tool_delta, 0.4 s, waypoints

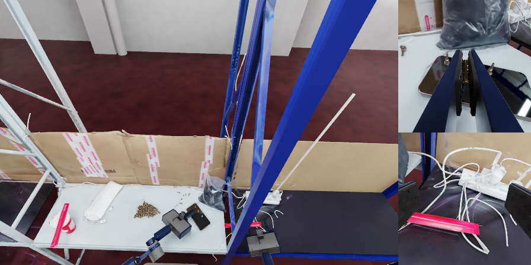R 349 1154 428, 2 37 93, 96 -27 9, 86. L -13 1215 511, 66 38 65, 73 -11 -68, 5. Camera 1281, 2 71 70, 100 -2 0

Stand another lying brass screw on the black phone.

R500500500500500500500 L488521505497514507495
